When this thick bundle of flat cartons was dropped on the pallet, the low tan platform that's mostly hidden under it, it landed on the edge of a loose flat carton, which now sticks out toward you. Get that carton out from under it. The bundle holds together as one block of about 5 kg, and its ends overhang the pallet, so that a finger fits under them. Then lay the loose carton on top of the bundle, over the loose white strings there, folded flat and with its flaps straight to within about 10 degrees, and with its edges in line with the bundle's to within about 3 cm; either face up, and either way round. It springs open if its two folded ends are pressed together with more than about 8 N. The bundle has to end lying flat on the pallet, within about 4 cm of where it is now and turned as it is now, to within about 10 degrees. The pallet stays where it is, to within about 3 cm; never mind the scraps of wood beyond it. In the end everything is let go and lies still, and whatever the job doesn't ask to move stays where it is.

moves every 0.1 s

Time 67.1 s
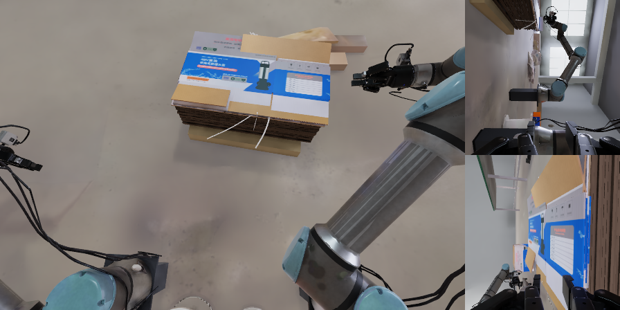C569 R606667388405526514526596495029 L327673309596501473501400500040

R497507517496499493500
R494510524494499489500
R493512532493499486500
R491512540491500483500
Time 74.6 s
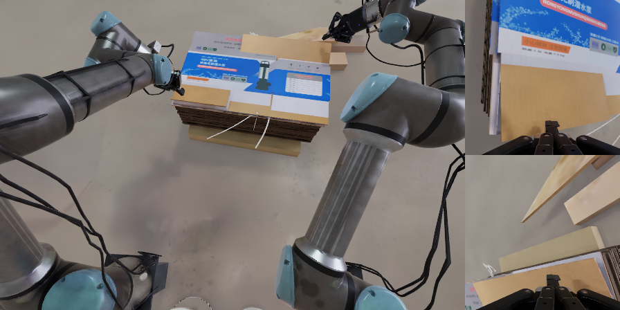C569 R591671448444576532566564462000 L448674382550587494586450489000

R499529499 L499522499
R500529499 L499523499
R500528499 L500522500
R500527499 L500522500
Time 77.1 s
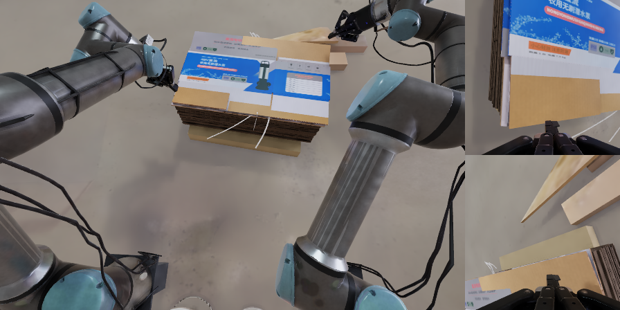C569 R595667445444576532566564462000 L443668383549587494586450489000

R500502500
R499502500
hold
hold
hold
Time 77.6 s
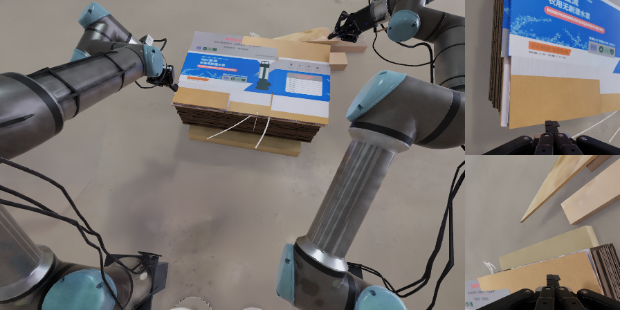C569 R595668445444576532566564462000 L443668383549587494586450489000

hold
hold
hold
hold
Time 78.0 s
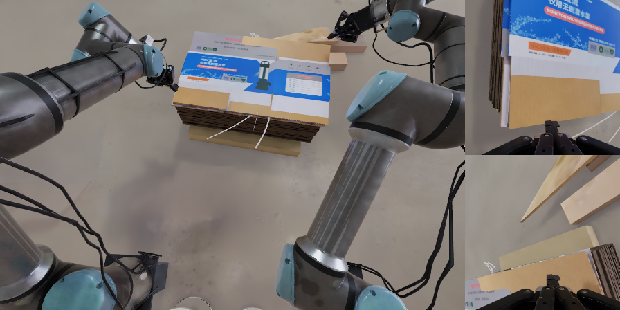C569 R595668445444577532566564461000 L443668383549587494586450489000

hold
hold
hold
hold
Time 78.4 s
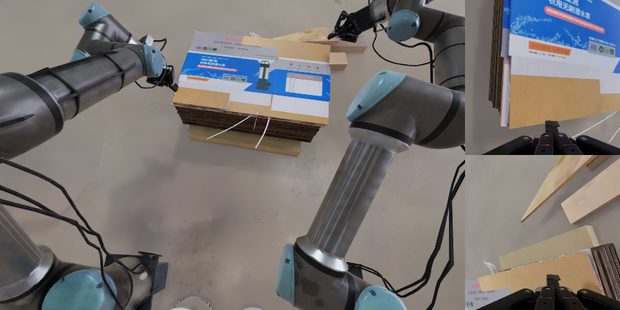C569 R595668445444577532566564462000 L443668383549587494586450489000

hold
hold
hold
hold
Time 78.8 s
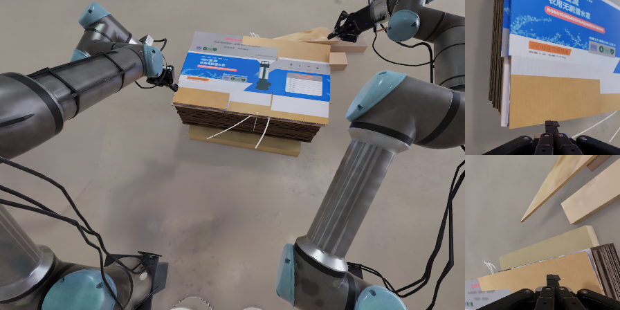C569 R595668445444577532566564462000 L443668383549587494586450489000

done
